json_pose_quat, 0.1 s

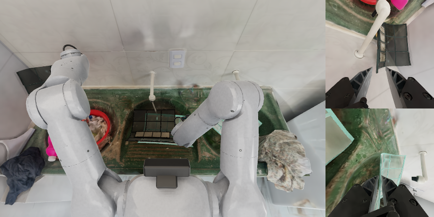R 389 -211 88, 59 -56 -58, 39 -43 81, 5. L 574 545 283, 41 66 -63, -62 70 34, 31. Camera 4 2 889, 49 3 -87, 1 -100 -2
{"right": {"position": [0.389, -0.211, 0.088], "rotation": [0.416, 0.825, 0.334, 0.188], "gripper": 0.005}, "left": {"position": [0.574, 0.545, 0.283], "rotation": [0.319, -0.253, 0.866, 0.289], "gripper": 0.031}}

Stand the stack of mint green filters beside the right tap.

{"right": {"position": [0.391, -0.212, 0.091], "rotation": [0.416, 0.824, 0.334, 0.188], "gripper": 0.000}, "left": {"gripper": 0.033}}
